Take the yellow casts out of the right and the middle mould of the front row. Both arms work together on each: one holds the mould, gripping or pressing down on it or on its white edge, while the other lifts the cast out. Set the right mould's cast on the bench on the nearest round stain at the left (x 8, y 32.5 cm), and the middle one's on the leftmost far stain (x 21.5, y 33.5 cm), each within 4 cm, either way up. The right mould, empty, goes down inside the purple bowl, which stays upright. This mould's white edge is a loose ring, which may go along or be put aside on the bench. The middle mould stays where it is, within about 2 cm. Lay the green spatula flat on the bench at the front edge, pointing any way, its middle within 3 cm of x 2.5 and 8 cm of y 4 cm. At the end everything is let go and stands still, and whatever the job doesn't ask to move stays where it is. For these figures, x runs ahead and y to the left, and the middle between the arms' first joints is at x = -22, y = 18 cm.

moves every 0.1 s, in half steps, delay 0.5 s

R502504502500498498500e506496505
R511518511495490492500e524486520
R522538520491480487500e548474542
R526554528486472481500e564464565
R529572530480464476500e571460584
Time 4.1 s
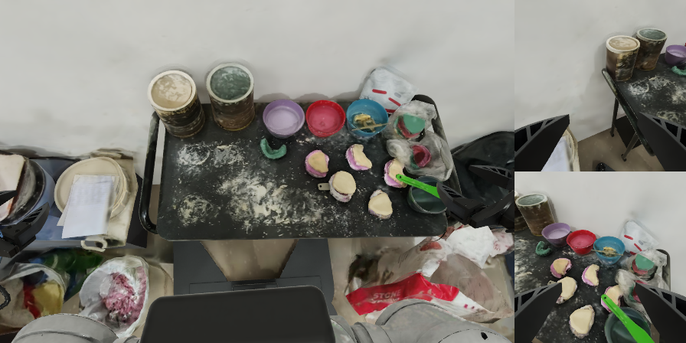C569 R596635298465558573591502542080e596602177 L393633288528557577594500465081e412637182

R527588532478458474500e571462602
R523598530476454476500e564468615
R518602521472452476500e552478620
R513598515472456478500e538486615
R509586509476460482500e525494602
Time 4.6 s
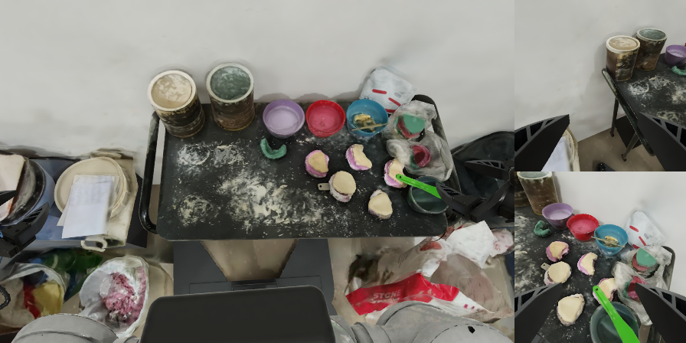C569 R601644302461568562582495557080e605597187 L393633288528557577594500465081e412637182

R506568503481468486500e515500579
R504542502487482491500e506502550
R500518500496494498500e502500520
R500506500
hold
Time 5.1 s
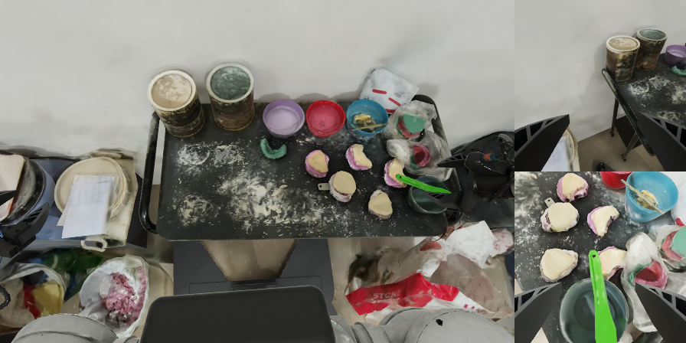C569 R606668307459587528551496586080e618591213 L393633288528557577594500465081e412637182

hold
hold
hold
R502504502500500500464 L500500500500500500460
R502508504500498500464 L500500500500500500460
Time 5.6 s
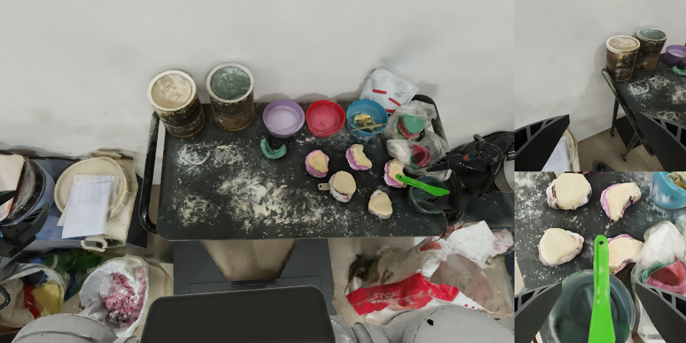C569 R606675307461591517540500592080e620591223 L393633288528557577594500465081e412637182

R500510504500498500478 L500500500500500500468
R500510502498500500495 L500500500500500500487e494472474
R500508500 Le491464469
R500508500 L500506496
R500510498
R500508498 L500496502e494470478
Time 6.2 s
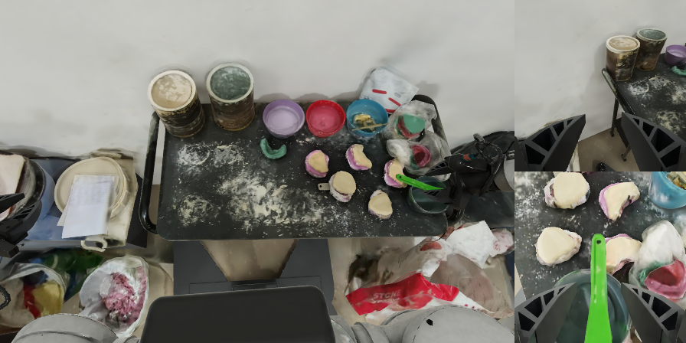C569 R607676308461590517540500592047e620591224 L393633288528557577594500465043e412637182

R500508498 Le492464473
R500506500 L500504498
R500508498
R500508500
R500508498 Le494474482
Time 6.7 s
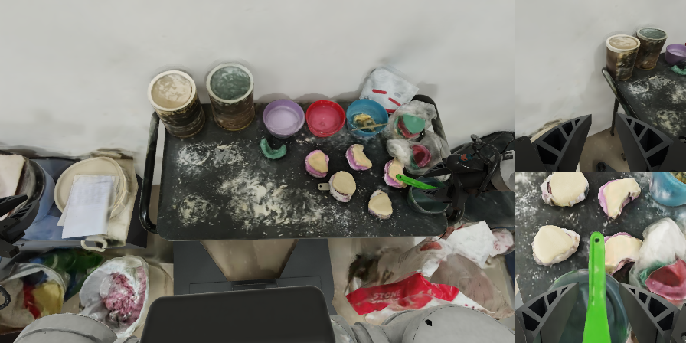C569 R607678308461591517540500592044e620591225 L393633288528557577594500465035e411633179

R500506498 Le494474482
R500506498 L500502498
R500506500
R500508500
R500506498
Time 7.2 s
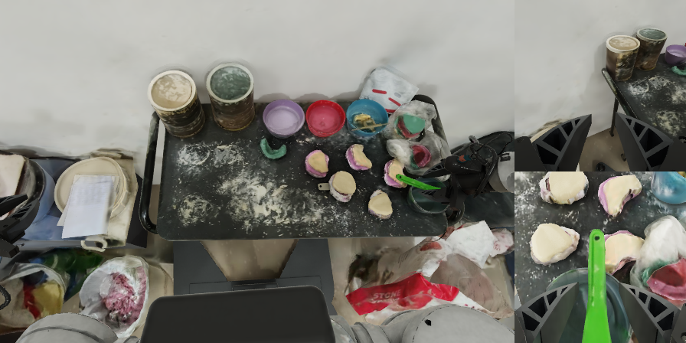C569 R607679309461591517540500592044e620591226 L393633289528557577594500465035e411630176

R500504498
Le499488492
Le499490492
hold
hold
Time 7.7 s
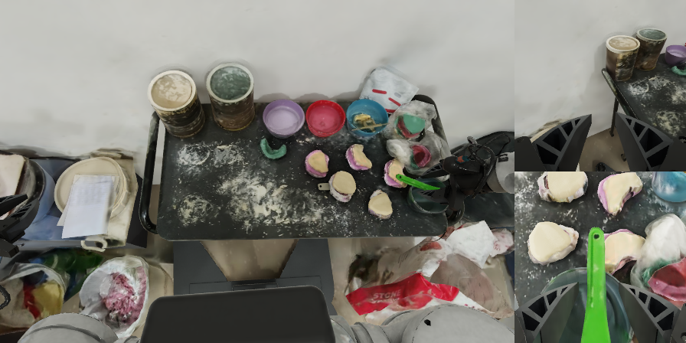C569 R607681309461591517540500592044e620591226 L393633288528557577594500465035e410627175

hold
hold
R500500500500500500460
R500500500500500500460
R500500500500500500471
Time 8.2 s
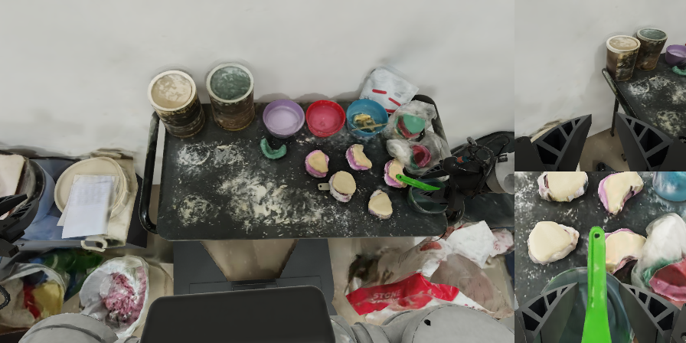C569 R607681308461591517540500592044e620591226 L393633288528557577594500465035e410626174

R500500500500500500476
R500488500500500500476
R500476500500500500476
R500468500
R500468500
R500476502
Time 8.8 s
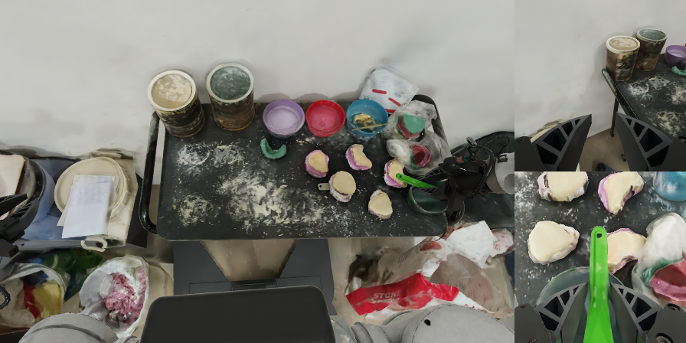C569 R607681308461591517540500592025e620591226 L393633288528557577594500465035e410625174

R500488502
R500496500
hold
hold
R478502502500492498490e501500506
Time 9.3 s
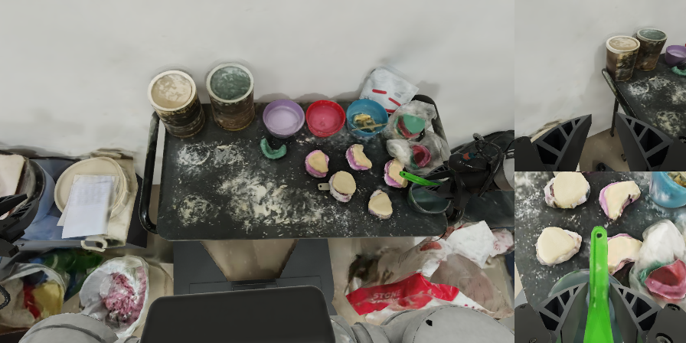C569 R607676308461590516540501592025e620591225 L393633288528557577594500465035e410625174

R418512509498474498490e502504528
R342522509496452498490e501510560
R285526492496434500490e497512585
R260524462498424502490e490516595
R267516434500422502490e484518598
R296504415502426504490e480516590
R344498415503440506490e478512572
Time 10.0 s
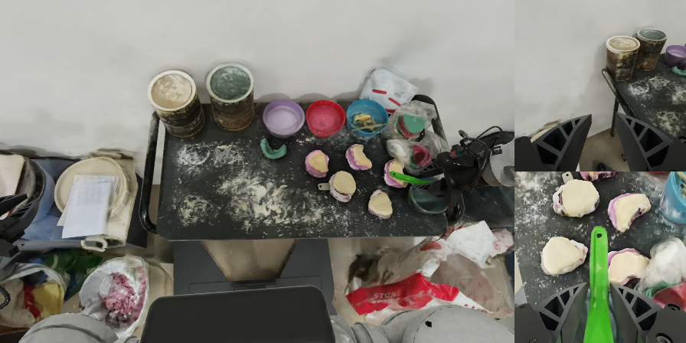C569 R596676309461591511529501596025e620591229 L393633288528557577594500465035e410625174

R407498440500464504490e484508546
R464500475500486502490e494504519
R494500495
hold
hold
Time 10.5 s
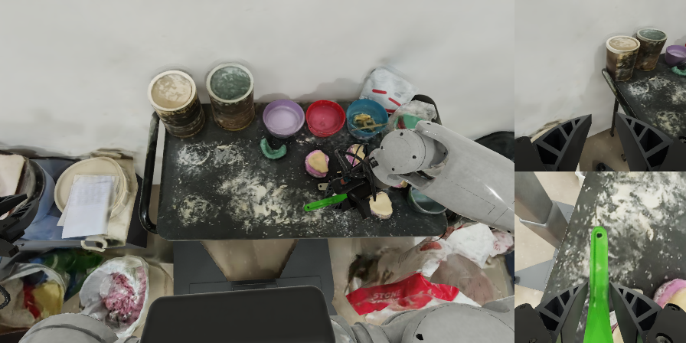C569 R543680296461591485466501594025e617595250 L393633288528557577594500465035e410625174

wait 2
R498534502e495510512
R498596502e486528529
R501612494e483534532
R503562490e489520517
R502514496
R500502502
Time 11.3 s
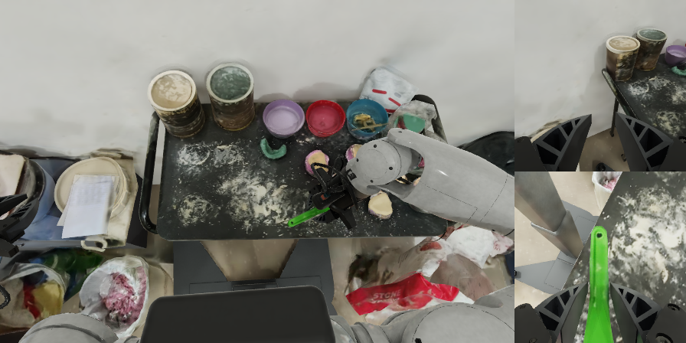C569 R534681291462591482456499590025e615596255 L393633288528557577594500465035e410625174

hold
hold
R502502500500500498540
R502502500500500498540
R502490500500500500540
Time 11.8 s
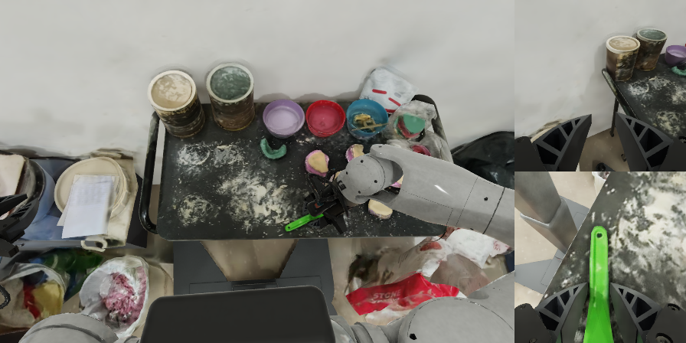C569 R534696291462590481456500590025e613600259 L393633288528557577594500465035e410625174

R502478498500500500529
R498468500500500500514
R496472502500500500505
R498484502
R498494500
R498496500
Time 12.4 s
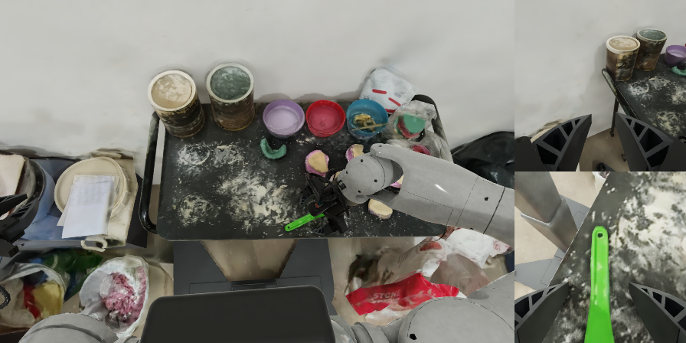C569 R535695291462591481456500590070e613600259 L393633288528557577594500465035e410625174

R498496500
R498496500
R498496500
hold
hold
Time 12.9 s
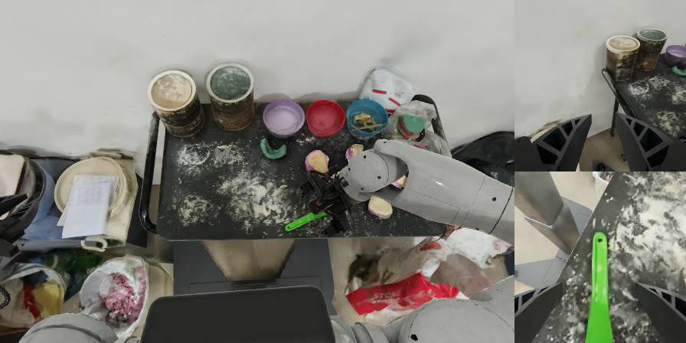C569 R535691291462591481456500590079e614599258 L393633288528557577594500465035e410625174

hold
hold
R531498533503508494500e502494496
R601484602508528479500e507484489
R659466649512546471500e509478483
R637460623510540477500e507482485
R565478555505520490500e503492494
R513496513
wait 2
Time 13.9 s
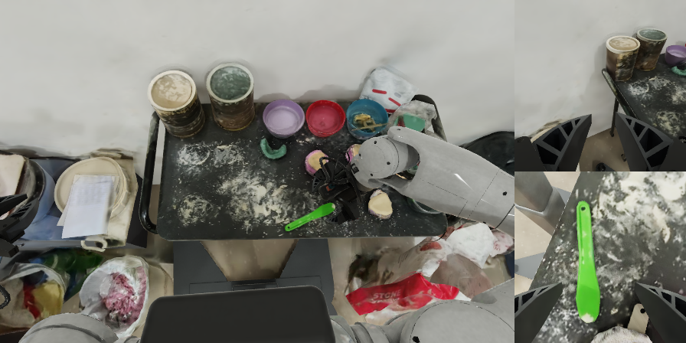C569 R548688303469594488468501595079e615597257 L393633288528557577594500465035e410625174

hold
L500504500e502502500
L500512504500500498500e502506502
L503524510499498494500e504514506
L505536514499498490500e507520509
L510548519499498488500e511528513
L516560525499498486500e513532517
L527568532499500484500e516538521
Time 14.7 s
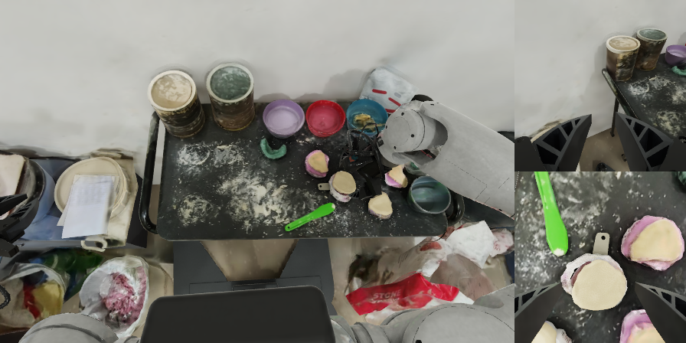C569 R560684314475597495480500598079e616595255 L393633289528557577594500465035e410626174

L537574537499502484500e516542527
L552578542499504484500e519544531
L566584549498506482500e521546534
L585584553498508482500e522546540
L603582555496512482500e524548544
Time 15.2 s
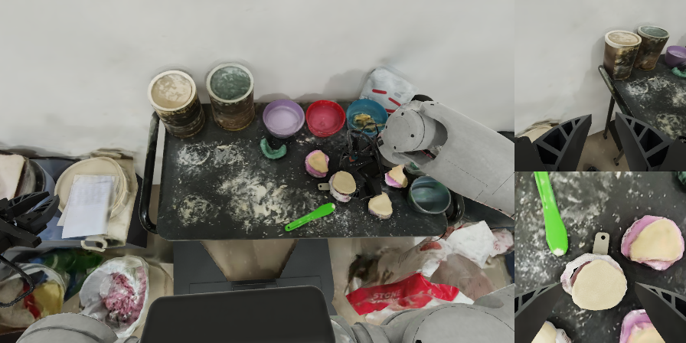C569 R560685314475597495481500598079e616595255 L396645294533556576594492466035e412631177

L621576558499516484500e524546550
L638570560499518486500e527544552
L653562555499522488500e527542556
L665550552501526490500e529540558
L676540545503528494500e529536560
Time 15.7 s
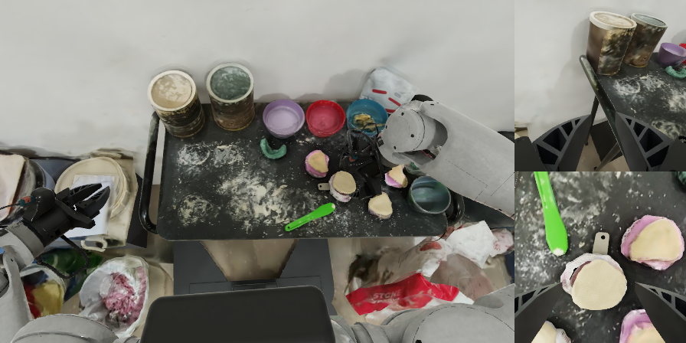C569 R560685314475597495481500598079e616595255 L413666305544553573590479461035e416642186

L684530536506530496500e529532560
L687520526506532497500e529528562
L682510517508532501500e527524562
L679500505512532503500e527520560
L670498493512532503500e527516556
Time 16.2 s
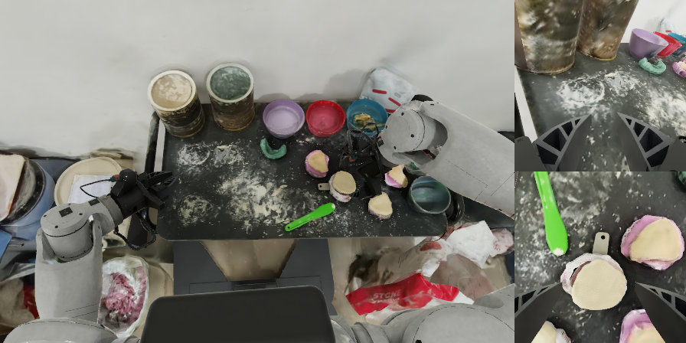C569 R560685314475597495481500598079e616595255 L449683318561549562579472445035e422652199

L659494484512532505500e525512556
L645492480515530507500e523510554
L632490473517530507500e520506548
L616492470515526507500e520504544
L598494472513522507500e517502539
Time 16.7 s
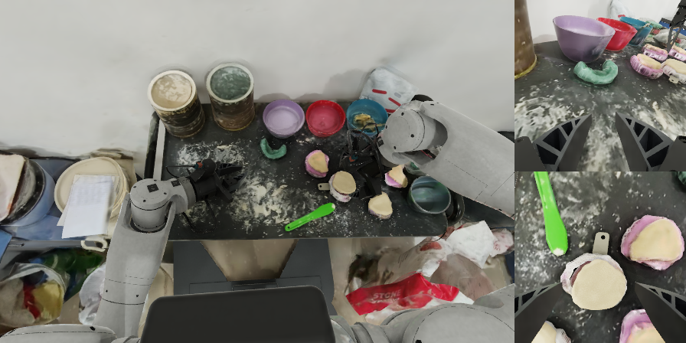C569 R560685314475597495481500598079e616595255 L495688322575547546561478424035e428658214

L580494471513520507500e515502533
L562496477510516505500e512500527
L547496482508512503500e510500519
L527498490504508502500e507500511
L514498495e504500506
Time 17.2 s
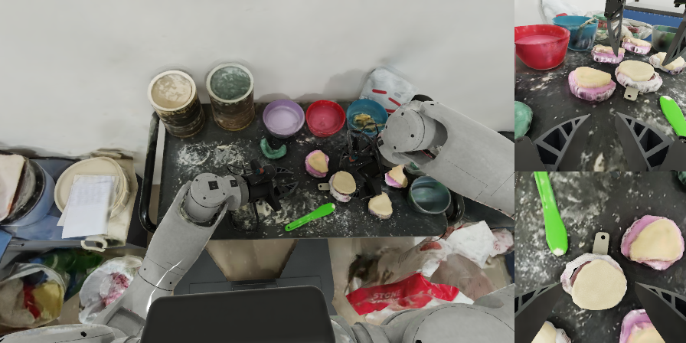C569 R560685314475597495481500598079e616595255 L528688316582548533541492409035e433660226

L506498497
L506498497
L504498500
L504498500
L504498500
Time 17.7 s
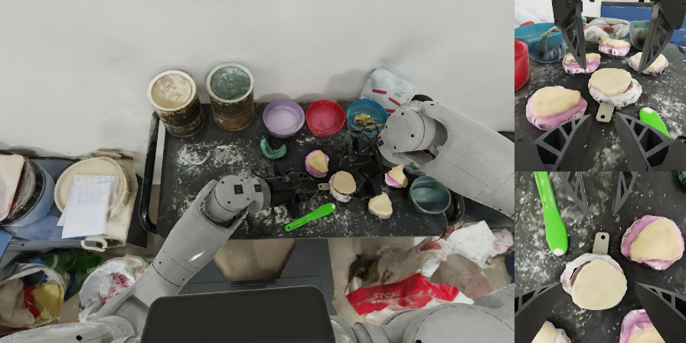C569 R560685314475597495481500598079e616595255 L539687311583549527531500405035e435660231

L504500498
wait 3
L512516505e510502503
L535546513e531502513
L541554513e535502515
L525528506e519500508
L506504503
L500498504
hold
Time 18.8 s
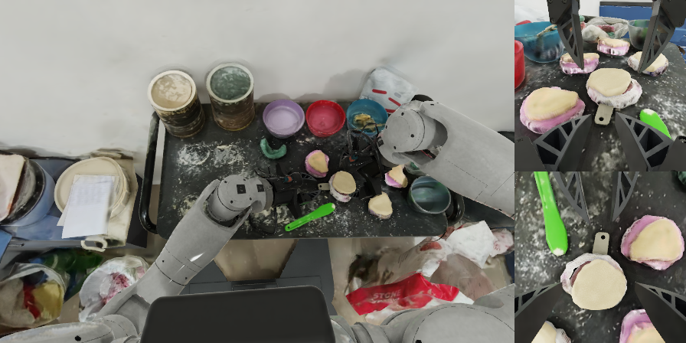C569 R560685314475597495481500598079e616595255 L541690312583548527531500405035e436660232

hold
R502516502500498500500e498502504
R506546503500494500500e493508517
R508556499498494500500e492510519
R504532496e495506510
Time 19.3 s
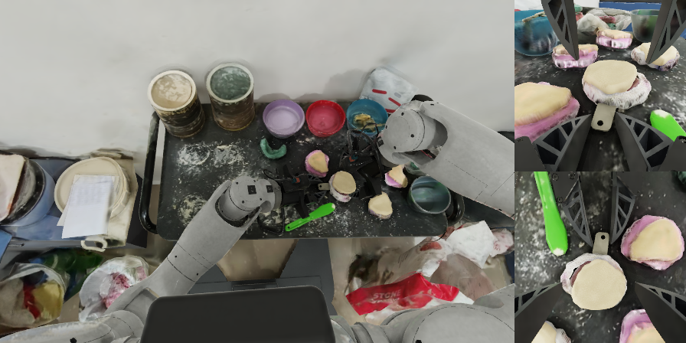C569 R560685314475597495481500598079e615595255 L546695313583549526530499405035e440661234

R500508498
hold
hold
hold
R500498500500500500460 L500500500500500500466
R500498500500500500460 L500500500500500500466
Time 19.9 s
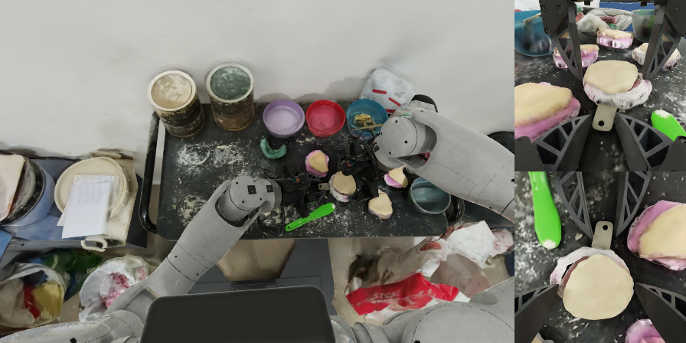C569 R561693315475597494478500597079e614597258 L546695313583548527531500405035e440661234

R500500500500500500460 L500500500500500500480
R500500500500500500460 L500500500500500500480
R500498500500500500460 L500500500500500500480
R500500500500500500460
R500476502e503496492
R500434502e508486481
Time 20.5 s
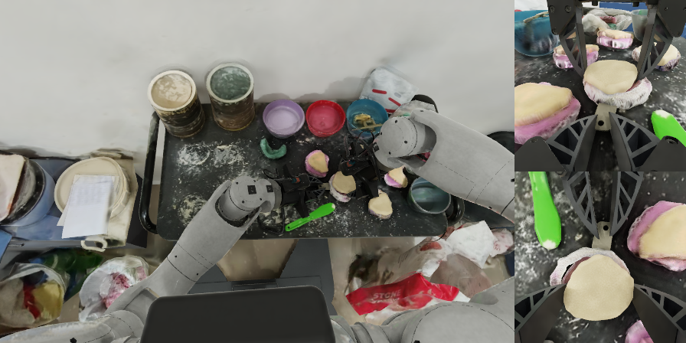C569 R561693315475597494478500597064e614597258 L546695313583548527531500405021e440661234

R500422502e510484477
R498456502e507492485
R498490500
hold
hold
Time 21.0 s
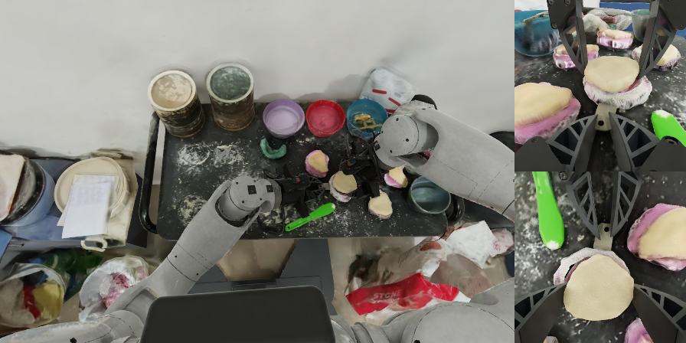C569 R561689315475597493477501597064e615596257 L546695313583548527531500405021e440661234

hold
R493498507e497502508
R472492526502502498490e487506531
R442486553504502496490e471512563
R409480568504502496490e455518586
R383474568502506498490e440524593
R368472557500506502490e431528590
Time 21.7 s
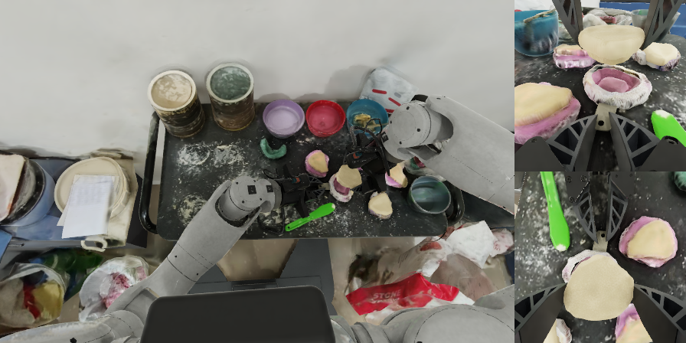C569 R561681315475597494478500597064e615595256 L546695313583548527531500405021e440661234

R367472543501506506490e430528576
R388476526499504506490e441524557
R427484512498502504490e459516536
R470494507e483506513
R494500503
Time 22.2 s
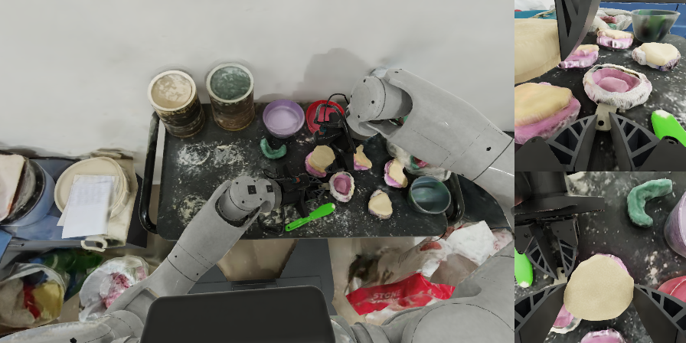C569 R541677329478597497483500599064e606599272 L546695313583548527531500405021e440661234

hold
hold
hold
R490504501498500500490e493500507
R462512501496498502490e474502520
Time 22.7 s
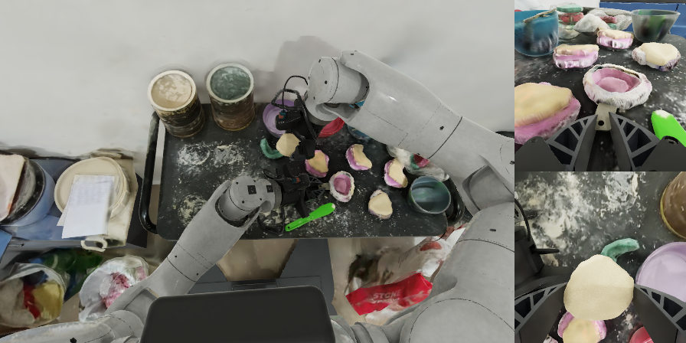C569 R522673333474597497486500599064e595603283 L546695313583548527531500405021e440661234

R424522503494496504490e449504538
R392532501493494507490e422502553
R371538499490492505490e401500559
R359540496494490501490e380496556
R353540495498492498490e368492549
R357536492502494496490e363488536
R369530495506494496490e365486522
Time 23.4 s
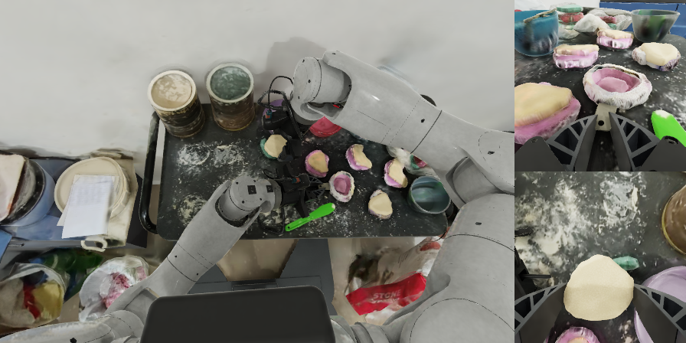C569 R511676334472596493485503599064e587603288 L546695313583548527531500405021e440661234

R381522496508494495490e376484509
R402514498512496495490e394484499
R424506499512498497490e421486495
R456502502506498497490e451492494
R486500503e480496498
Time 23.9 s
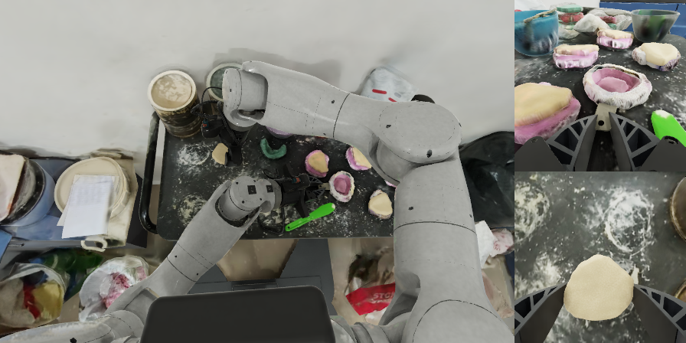C569 R475686333472595488480506598064e557602300 L546695313583548527531500405021e440661234

hold
hold
hold
hold
R500514502e498508498
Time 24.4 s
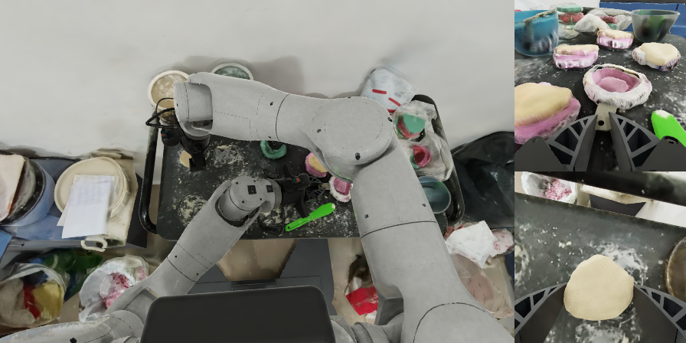C569 R456688332475597494477501597064e536600300 L546695313583548527531500405021e440661234

R500540502e492522495
R500548500e489528493
R500526496e494516497
R498506498
hold
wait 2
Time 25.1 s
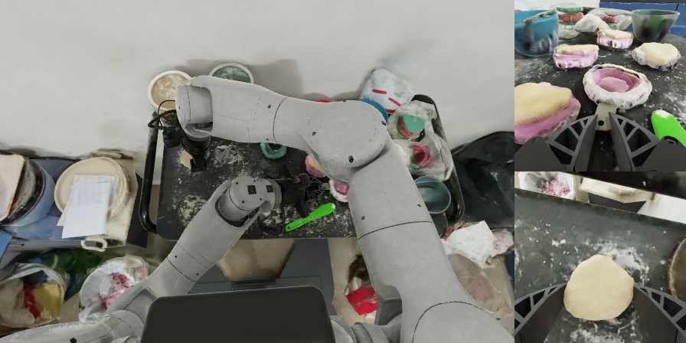C569 R456693332475597494477500597064e535601300 L546695313583548527531500405021e440661234

R500500500500500500514 L500498500500500500514
R500500500500500500513 L500498500500500500508
R500488500500500500511 L498488498500500500506
R500478500 L496476498
R500472500 L494470499
R502474498 L492472499
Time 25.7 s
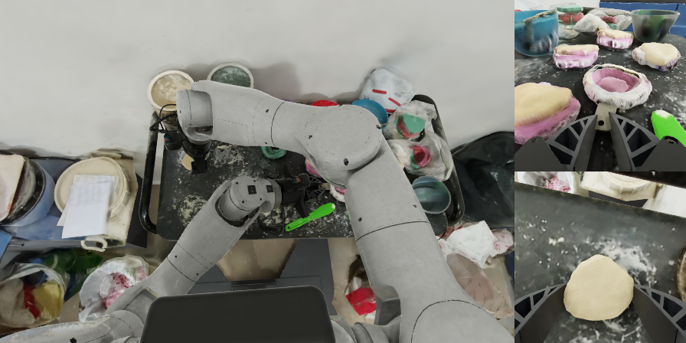C569 R456695332475597494477500597064e534603299 L546695313583548527531500405021e440661234

R502478498 L492478501
R502488498 L494490501
L494500503
L494502501
L494502501
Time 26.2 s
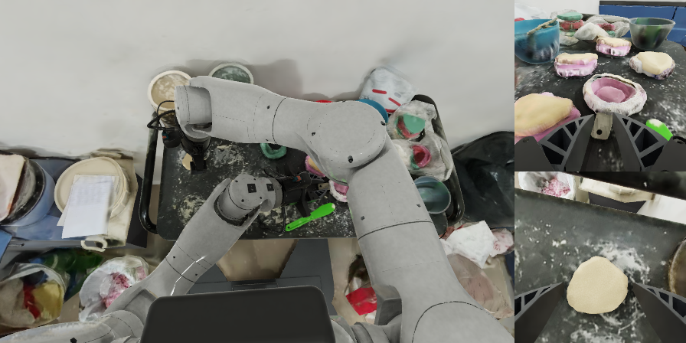C569 R456691332475597494477500597076e535601300 L546690312584548526531499405029e440661234

L494502501
L494502501
L496502500
hold
hold
hold
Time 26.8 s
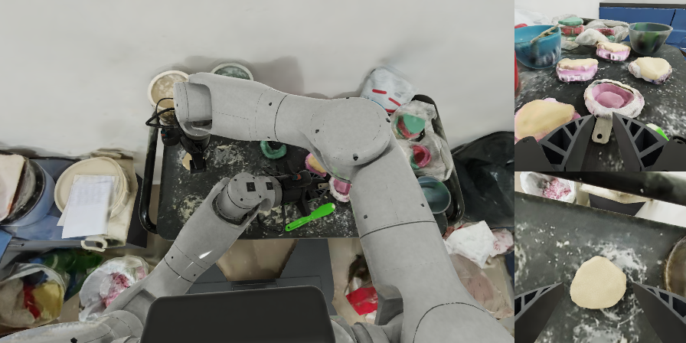C569 R456689332475597494477500597076e536600300 L545688312584548527531500405029e440660234

R506500499e508502501
R522494494494500503500e530508503
R543488490489500507500e561516505
R566478492485502509500e589522502
R586466497487502511500e610526495
R603454505491504513500e625526485
R619444512495506512500e632524471
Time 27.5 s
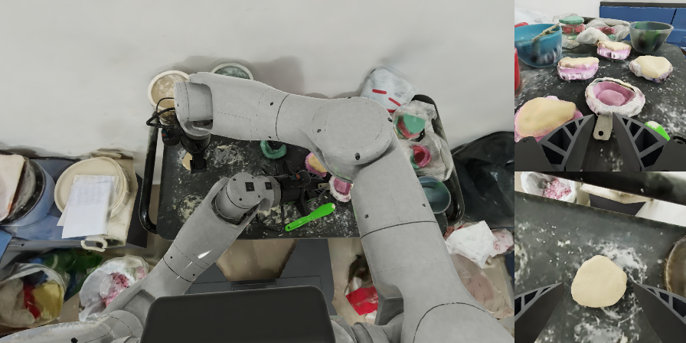C569 R457688332475596493477501597076e538600300 L545688313583548527531500405029e439660234

R634440519503508508500e631518459
R640440522508510503500e622512449
R636444520510510501500e608508445
R624452515512510497500e588502446
R597462510510508495500e564500454
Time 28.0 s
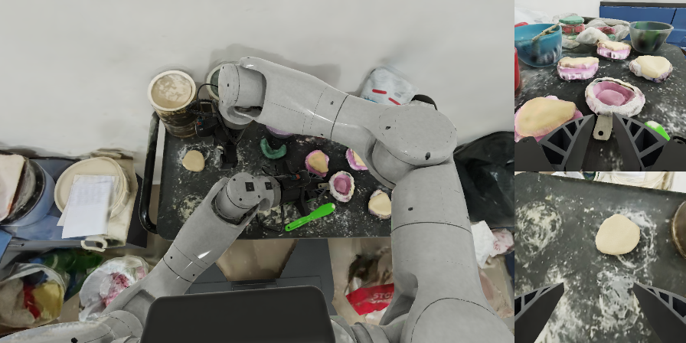C569 R478680331467593483477509597076e562605298 L545688313583548527531500405029e439660234

R558478503506504497500e538500471
R524492502e517500487
R506500499
hold
hold
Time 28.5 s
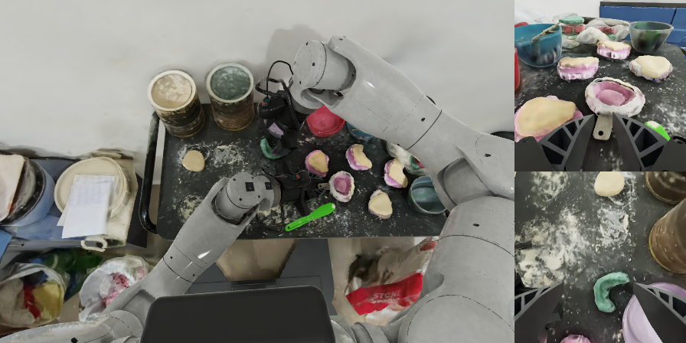C569 R511666335465594493485502599076e589607287 L545688313583548527531500405029e439660234

hold
R510508499e507502493
R542524494e524502478
R581544489e546502456
R618560476498498500500e564498432
R643568458e573490413
R657568440496500502500e576480397
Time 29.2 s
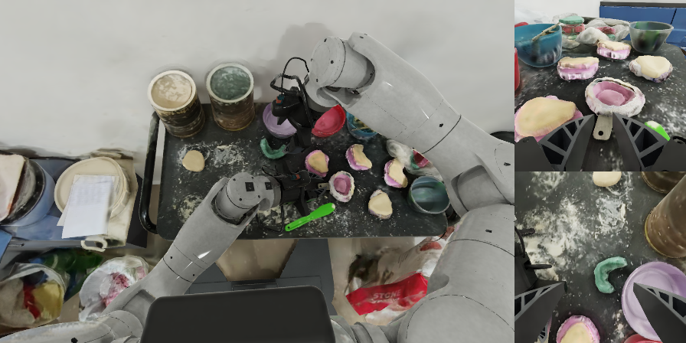C569 R517664335466594495486500599076e594607283 L545688313583548527531500405029e439660234

R660560422496500504500e569468388
R657548410496502504500e558456385
R642532402496502504500e545448388
R624518403498504504500e531444399
R599506413e519446414
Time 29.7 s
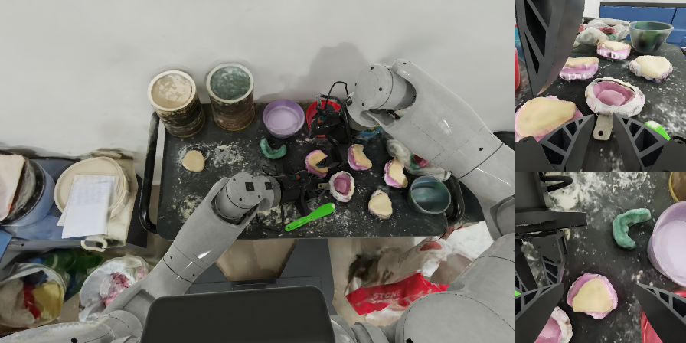C569 R542676329465593494482500598076e607606268 L545688313583548527531500405029e439660234

R570500432498504502500e509456437
R539498459e503472464
R517500485e501488486
hold
hold
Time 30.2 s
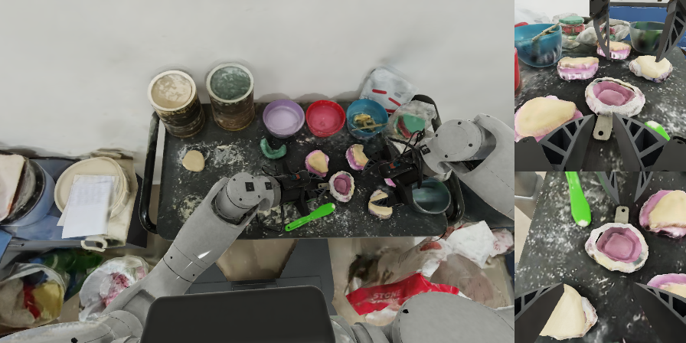C569 R577685307460591493482500598076e619595242 L545688313583548527531500405029e439660234

hold
hold
hold
hold
L516500501500502500500e509500509
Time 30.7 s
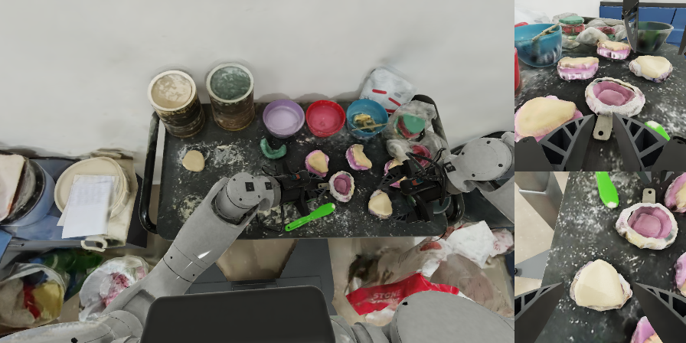C569 R584685299459591492483501599076e620590234 L545688313583548527531500405029e440660235

L560500497500510498500e533496533
L614496490498522496500e562490563
L643490482500528496500e579480584
L643484478504530500500e582470585
L617488478504526504500e572466572
L577488485504518502500e550472548
L534492495502508500500e524486522
L510498499
L504498498
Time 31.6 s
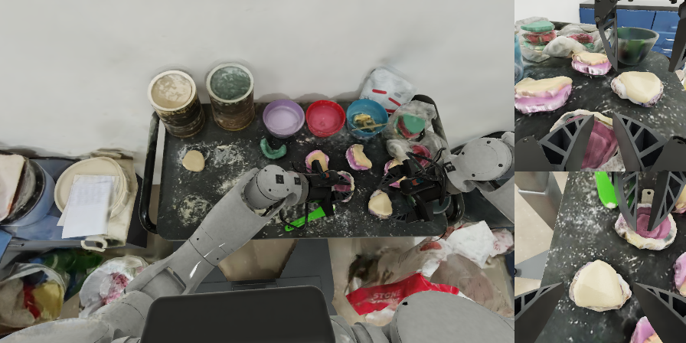C569 R584685299459591493483500599076e620590234 L566689309587548513516498401029e450658245

L504498498
L504498498
L504496500
L504496498
hold
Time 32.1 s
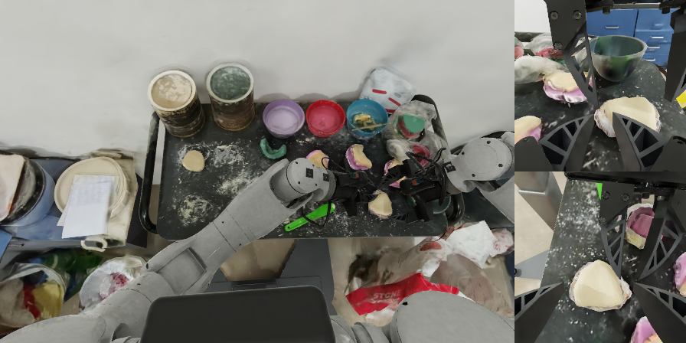C569 R584685299459591493483500599076e620590234 L578688307587548505506499400029e459654254

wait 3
R500514500500506502500e500502500
R504544500500516502500e500508504
R508552497500518500500e500510504
R504528496498508498500e500506504
R500506498
hold
